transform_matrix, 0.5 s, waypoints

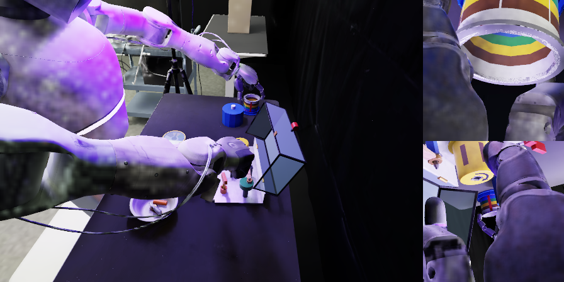R 502 -42 151, 6 42 -91, -88 -40 -24, 48, tips -53 -63 197, -50 -124 202, -27 -77 97, -7 -80 92, 12 -87 82. L 557 503 53, 14 -8 -99, 92 38 10, 88, tips -59 44 189, -61 150 197, -27 81 97, -7 82 90, 12 88 79. Camera 516 -567 653, -10 77 -63, 99 13 0
right matrix: 0.469 -0.881 0.061 0.502 -0.814 -0.404 0.416 -0.042 -0.342 -0.245 -0.907 0.151; gripper: 0.048; thumb: -0.053 -0.063 0.197; index: -0.050 -0.124 0.202; middle: -0.027 -0.077 0.097; ring: -0.007 -0.080 0.092; little: 0.012 -0.087 0.082
left matrix: -0.366 0.919 0.144 0.557 0.921 0.380 -0.082 0.503 -0.130 0.103 -0.986 0.053; gripper: 0.088; thumb: -0.059 0.044 0.189; index: -0.061 0.150 0.197; middle: -0.027 0.081 0.097; ring: -0.007 0.082 0.090; little: 0.012 0.088 0.079

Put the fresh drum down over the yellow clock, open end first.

right matrix: 0.159 -0.931 -0.328 0.494 -0.678 -0.344 0.649 0.012 -0.717 0.120 -0.686 0.167; gripper: 0.084; thumb: -0.060 -0.046 0.196; index: -0.060 -0.146 0.201
left matrix: -0.365 0.920 0.145 0.557 0.922 0.379 -0.082 0.503 -0.130 0.103 -0.986 0.053; gripper: 0.056; thumb: -0.055 0.054 0.191; index: -0.056 0.140 0.198
